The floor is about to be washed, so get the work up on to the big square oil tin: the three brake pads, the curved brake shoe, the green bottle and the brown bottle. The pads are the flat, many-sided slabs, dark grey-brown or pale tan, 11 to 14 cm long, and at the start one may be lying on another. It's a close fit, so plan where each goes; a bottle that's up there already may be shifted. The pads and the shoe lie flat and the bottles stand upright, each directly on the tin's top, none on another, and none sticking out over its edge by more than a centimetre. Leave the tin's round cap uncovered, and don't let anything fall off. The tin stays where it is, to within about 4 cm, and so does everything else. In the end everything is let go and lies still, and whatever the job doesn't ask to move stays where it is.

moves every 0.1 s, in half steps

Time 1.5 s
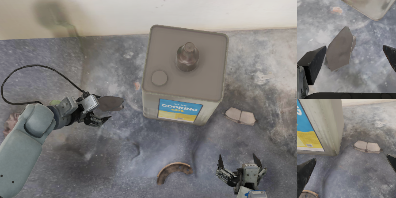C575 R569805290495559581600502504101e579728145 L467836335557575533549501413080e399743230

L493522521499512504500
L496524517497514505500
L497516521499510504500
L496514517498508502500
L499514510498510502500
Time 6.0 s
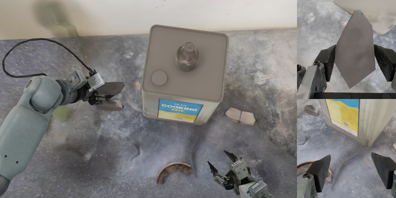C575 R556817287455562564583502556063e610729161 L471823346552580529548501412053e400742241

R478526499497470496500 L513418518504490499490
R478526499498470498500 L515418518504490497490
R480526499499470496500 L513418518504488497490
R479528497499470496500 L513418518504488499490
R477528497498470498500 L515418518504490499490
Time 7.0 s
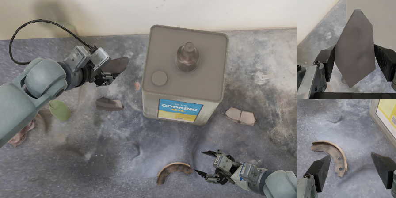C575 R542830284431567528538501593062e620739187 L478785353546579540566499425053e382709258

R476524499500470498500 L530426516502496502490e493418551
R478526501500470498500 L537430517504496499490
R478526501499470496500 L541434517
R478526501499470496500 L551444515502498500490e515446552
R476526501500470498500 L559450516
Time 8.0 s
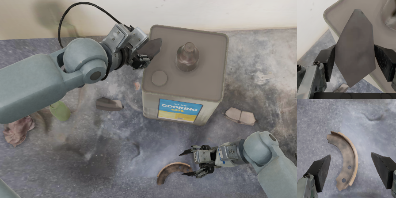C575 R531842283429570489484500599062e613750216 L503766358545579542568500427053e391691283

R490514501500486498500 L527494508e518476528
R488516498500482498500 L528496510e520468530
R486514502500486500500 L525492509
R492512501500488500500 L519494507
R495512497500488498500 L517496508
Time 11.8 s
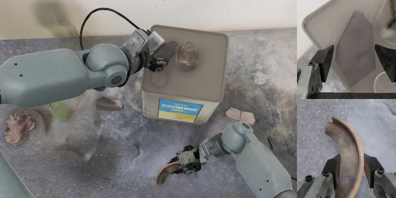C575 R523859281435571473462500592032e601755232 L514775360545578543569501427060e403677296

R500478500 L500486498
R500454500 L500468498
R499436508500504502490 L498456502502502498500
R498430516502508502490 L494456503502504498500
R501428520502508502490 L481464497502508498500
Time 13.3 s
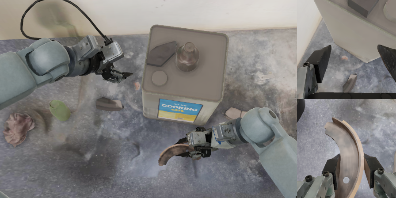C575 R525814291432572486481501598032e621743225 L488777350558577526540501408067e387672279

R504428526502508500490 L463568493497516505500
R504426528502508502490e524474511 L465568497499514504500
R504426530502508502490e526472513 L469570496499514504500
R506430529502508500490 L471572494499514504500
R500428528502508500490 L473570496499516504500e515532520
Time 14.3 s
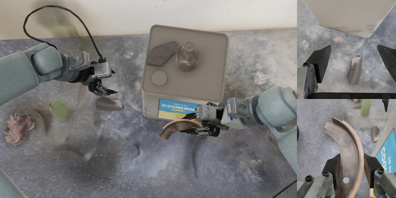C575 R527781305430571497497501600032e628735231 L477811346558581507512500401067e397684290

R512438543502508498490 L477574495499514504500
R506442546502506500490 L473574498501514506500e524546515
R507444553504508501490 L473572496501516506500e524550513
R509452563504508501490e505476540 L478570499499514506500
R511462565502508502490e506472546 L478568501501514508500
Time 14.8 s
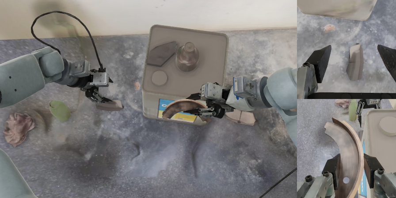C575 R529768317430571502504500600032e629730239 L473829344555584498497500400067e404695295

R515476565500508498490 L478562499501514508500
R512484557500506498490 L475558495499512506500
R505490536 L482536500501508504500
R504494530502502502490e505480520 L482530500501506504500
R504494530500502502490e507476521 L486528500501506504500
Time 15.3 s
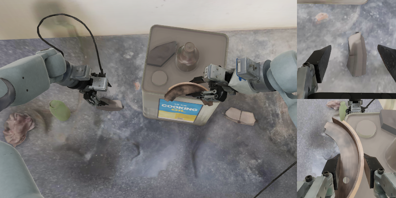C575 R530766327430571505508501600032e629727246 L469840343551586494488500401067e411702298

R508496529 L490526497501506504500
R506496525502502500490 L490522499500506502500e506520497
R501496520 L490520499e505520495
R502494518500502500490 L494516503500502502500
R502494516e508480513 L496510503
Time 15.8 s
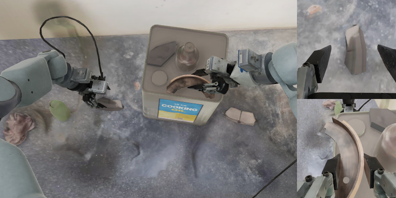C575 R531766332430571506509501600032e628725249 L468845343549587492484500401067e413706298

R502496516e510478513 L496510503500504502500
R504498516 L492514499
R504496518502502500490 L492516499500504502500
R500494512 L492510499
R499496506 L496504501
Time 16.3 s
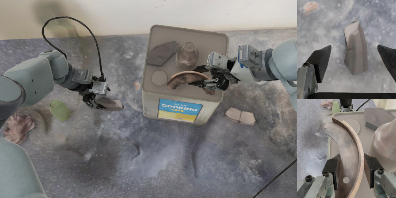C575 R532766335431572507510501599032e629722251 L467848342548587491481500402067e415708299

R499496506e505490503
R499496504e505490503
R503496504
R503494504
R501494504
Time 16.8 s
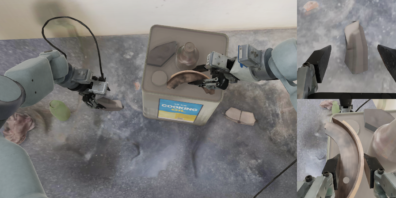C575 R532766335431572507510500599032e629721252 L467848343548587491481500402067e416708299

R500496502
hold
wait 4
R504516497 L502518498
R510530497 L506536497502498500500
R509538495 L508540497
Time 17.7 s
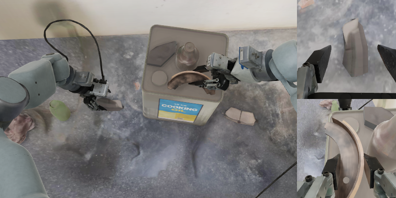C575 R533768335430571507510500599032e630722251 L467852341548587491481500402067e418711299

R506536497 L508536501
R502528498 L507526505
R500522498 L505520505
R498516498 L503512506
R498514498 L503510506
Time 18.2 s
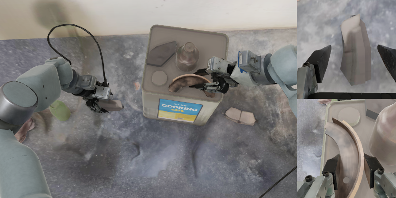C575 R534773335430571507510500599032e629723250 L468858341548587491482500402067e422717298

R500510498e504494499 L503506504
R500508498e506492501 L503504504
R502506500500502500514 L503500504500498500460
R500502502500502500507 L505498503500498500460
R500502498500500500506 L505498503500498500460
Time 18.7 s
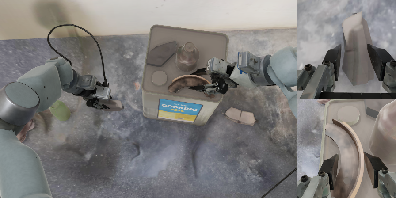C575 R533775335430571508511500599039e630722250 L468859342547588492482500402036e423718298

L505494503500500498462e497504496
L502496502500500498466
L503496504500498500466
L501496506502498500466
R500488500 L501472506
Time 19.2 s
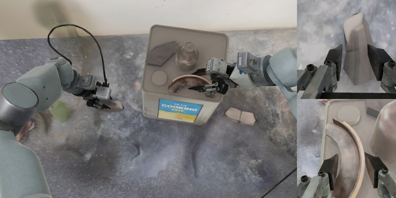C575 R533775335430571508511500599039e630722250 L468858341547588491482500402035e421717298

R500474500 L501448506
R500464502 L507430507502488498490
R500464502 L515424504500478498490
R510472501 L517422494499474496490
R518476498500500498500 L522418495501474496490
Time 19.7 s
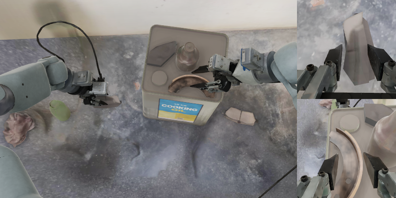C575 R535768335431572508511500599039e632720250 L467843342547588499498500400035e407703295

R528480498e518472496 L523418493501474496490
R532480498500502498500e521470491 L525418494501476496490e437460456
R546490494499502496516 L525418494501476496490e441468452
R551492489499500496516 L526418496501474496490
R555496490499502496525 L527416494501474496490
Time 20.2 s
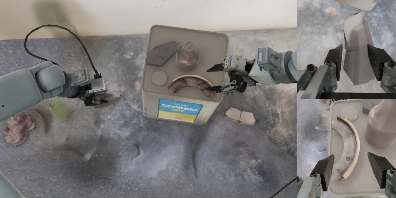C575 R545764333433573508512500599055e636714246 L468825340545589510523500403035e393693285

R554498495499502496517 L525418494501474496490
R552506493499502496517 L525418494503474495490
R554514495499502496509 L525418494503476495490
R554526495499502496505 L525418492501476496490
R550532495 L524418495502476498490
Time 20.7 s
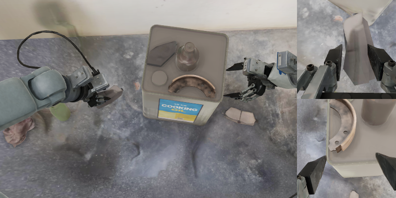C575 R558767331435575509513499599075e640710241 L471808337542588521546500411035e384687274

R544540494497504496500 L524416495504476497490
R540546495497504496500e509490489 L526416496504476497490e479492463
R533550493e505492491 L525418494502476498490
R533552493497502496500 L529420494504476497490
R530552496497502494500 L529422494504478497490
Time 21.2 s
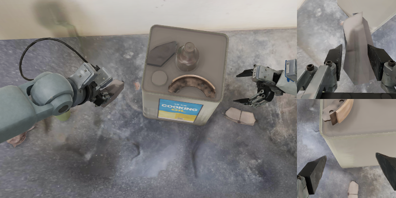C575 R567778330437577509514500599075e641710238 L474790335535588531566500425035e380684267

R527556494 L531420494504480497490
R524556497498502498500 L532420496504480497490
R522558495497502496500 L536422495504480497490
R520558495 L542426496504482499490e512480527
R518558496498502498500 L550430495504486499490e520478540
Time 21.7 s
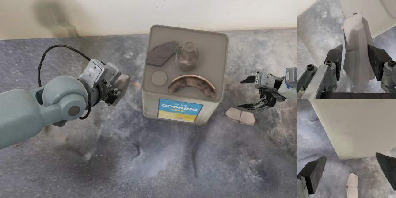C575 R572791330439579510515500599075e640712237 L482773333529588538580499440035e381682269

R518560496 L556438494504488499490
R516558496497502496500 L558446494504490499490
R516560496 L566452497504494499490
R514558496 L568456499504494499490
R518560496497502496500 L570462498504496497490
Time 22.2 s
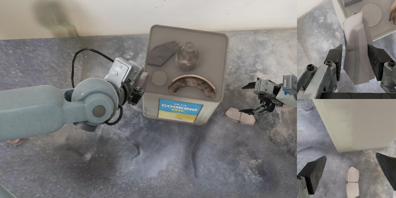C575 R576805330441580510516500599075e638716238 L497763331525588540585500448035e391679284

R518560498 L570466498504496497490e557478565
R516558496498502498500e484528500 L570472498e564478566
R518560496e484528500 L569476501502498502490
R516556498498504498500 L567478503502496502490
R518556500499504496500 L571476504504496499490
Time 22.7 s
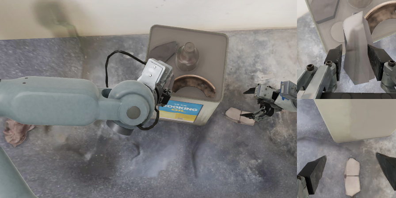C575 R580818330443582510518500598075e635722239 L514759329523588541587500451035e408676299

R518558496499504494500 L572480508502496498490
R517560494497504494500 L572484510502496498490
R516558496497502494500 L571488516502492500490
R516558498497502492500 L571492516502492500490
R516554498497502492500 L568496527502490500490
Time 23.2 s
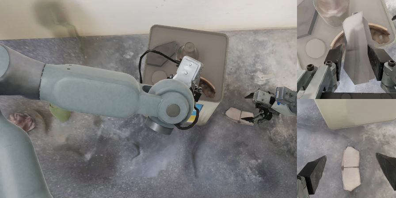C575 R584832329448585511521500598075e631726242 L532757331521588543589500455035e427675310

R516550496497502494500 L565500531502488500490
R514544496497502494500 L562506538502486498490
R514540496497502494500 L558508542502486498490e571492516
R510534497 L547512546500486500490e564490513
R510532497497500496500 L537510547502488500490
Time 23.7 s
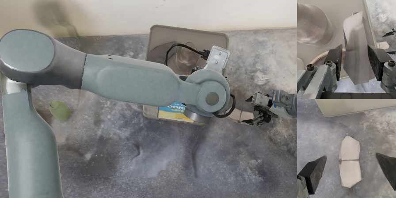C575 R587841329452587510522501598075e628729244 L546760340517588545594500465035e445676315

R508522497 L520504532502490500490
R504516499499500496500 L515506524500492500490
R504516501 L516508526500492500490
R502514500 L513506524500492500490
R504514499498500498500 L511504519
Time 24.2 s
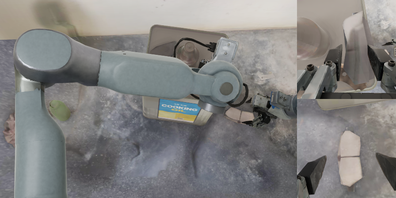C575 R589845329454588510522501598075e626730246 L550763346513588546596500472035e451678316

R506514499 L508502517502496500490
R502510500 L508502517502494500490
R502508500500500498500 L508502513
R500506500 L504502514
L504502514500496500490
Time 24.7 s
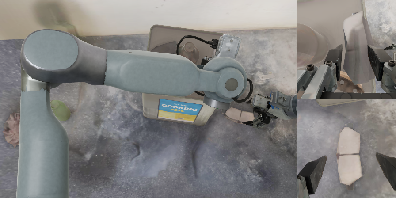C575 R589847329455589509522501598075e625731246 L552764349512588547597500475035e454679316

L508502515
L505500509
L501496506
L500496502
L502496502
L502496502
L500496502
L502496502
L502496502
L500496502
hold
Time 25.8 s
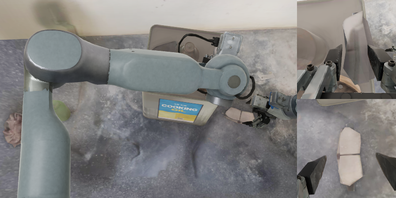C575 R589847329455589509522501598075e625731247 L552765350511588547597501476035e455679316

hold
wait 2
R498516498 L497514494
R494534499 L494530489500502500490
R492542497 L494540485
R493540495498498500500 L494540489
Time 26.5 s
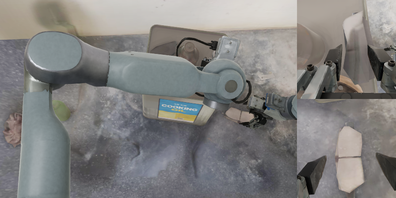C575 R587853329455589509521501598075e622734249 L552769349512587547597500475035e455681316

R497530496 L497530494
R500522500 L497524494
R502514502 L498518498
R500510500 L500516498
R498506500 L500514498
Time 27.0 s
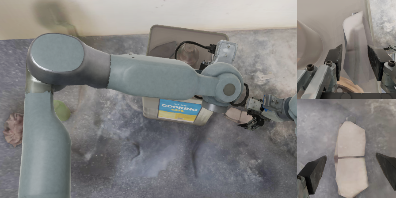C575 R587858329455589508521502598075e618736252 L552773349512587547597500475035e455683316

R498506500 L500512498
R498504500500500500460 L498508498500502500514
R500500500500500500460 L498506498500502500509
R500498500500500500460 L497506496500500500506
R500500500500500500460 L497506494
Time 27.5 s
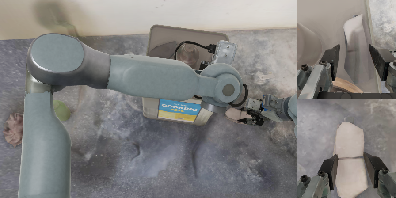C575 R587858330455589509521501598040e617736252 L552773349513587548597500474043e455684316

R500500498500500500461 L497506494
R500500498500500500461 L497506496
R500500498500500500461 L497504496
R502482498 L498486498
R502464498 L500466498
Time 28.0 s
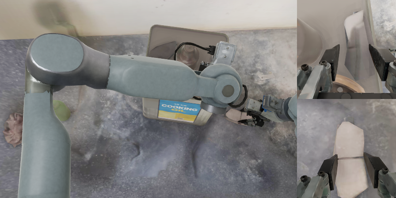C575 R588857328456589508521502598040e619735251 L551773348512587547597500474043e454683316

R499446506 L500454500
R492436515 L499454496
R493432521 L490458483500500500505
R495432525 L484460472500500500505
R496434527 L472462461500502500529
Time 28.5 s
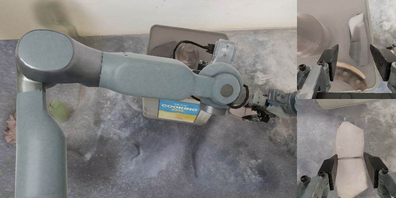C575 R588843330456589507521502598040e626729247 L548763344512588547597500475050e450678316

R497434525 L463464455502504500527
R498432527 L453472454504506497539
R500434526 L447480455502506498526
R498434527 L440492462502506500516e442472486
R497434525 L439502466504508499505e439470484
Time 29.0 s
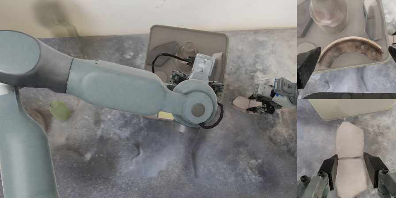C575 R589829333456589507521502598039e631724246 L535759334515587548596500471094e436674313

R498432527e510488497 L434512473504510499500
R498432527e508490497 L432518477504510499500
R498432527 L433526481504510499500
R501434524 L435530483504510499500
R502434526 L433534485502508500500e431502465
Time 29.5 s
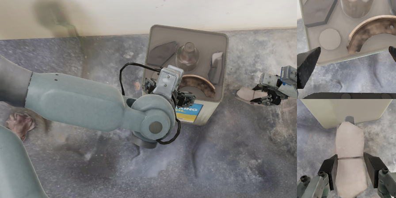C575 R589815337455589507521503598039e633720246 L519764331520584550593500463094e418673306

R500432526 L433534485502508500500e430506459
R500432526 L432534489504508499500
R498432527 L436538489502508500500
R498434527 L436542489502508500500
R497434525 L434540493502508500500
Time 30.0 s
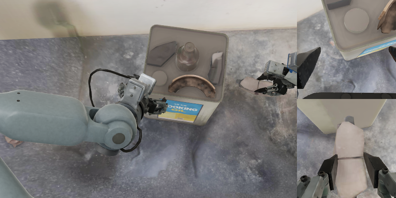C575 R589801341455589507521503598039e635716248 L503772330526581552590500456094e400675293

R500432526 L432542493502508500500e430522431
R498432527504498501490 L435540497502508498500e434524428
R496432527 L437544495500506498500
R494434527e507466519 L435544499502506500500
R494434527e505462524 L434544501504506499500
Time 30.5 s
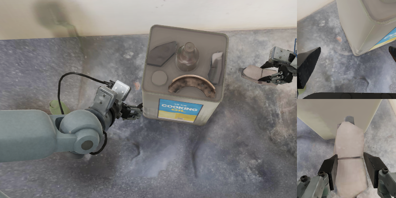C575 R588786346455589508521502598039e636710251 L488781329532579552585500448094e385679276

R494438527 L432544501504506499500
R489440526500498500490 L432546501502506500500
R484440528 L432546503502506500500
R478442531502498502490 L430544504502506500500e473510437
R476446532e494464529 L430544504504506497500e476510441
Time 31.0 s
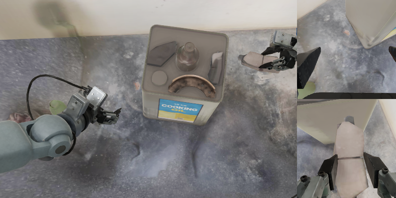C575 R586775351455589507519502598039e635706257 L474791329537577552581500442094e377680261

R468452533502496500490e493462535 L430542506504506497500
R466458533 L430542504504506499500
R458464532502496500490 L428542504504506499500
R456470532 L428544502504506497500
R452476531502496502490e479474539 L428544502506508497500
